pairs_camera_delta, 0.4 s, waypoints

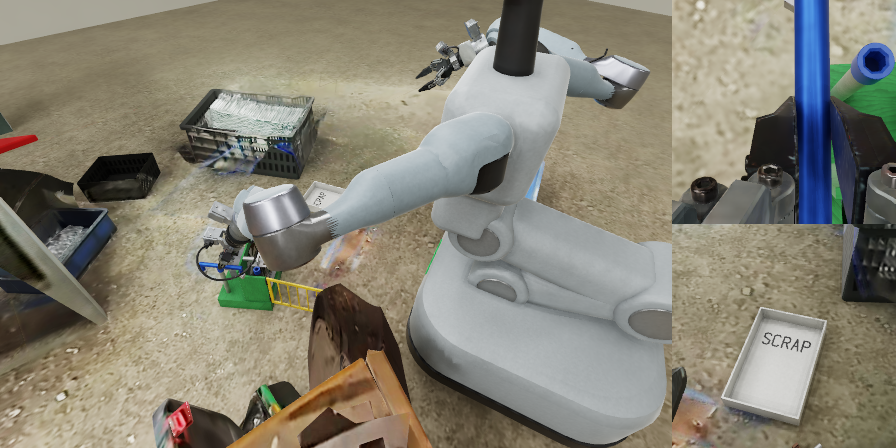R 283 -487 1250, -81 36 46, 7 -72 69, 101. L -341 123 1059, -49 56 67, 13 -71 69, 13. Camera 1090, 0 -70 -71

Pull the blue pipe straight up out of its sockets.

L: position x=-59 y=+146 z=+35 rotation rx=-0.3 ry=+2.9 rz=+3.3 grip=-13
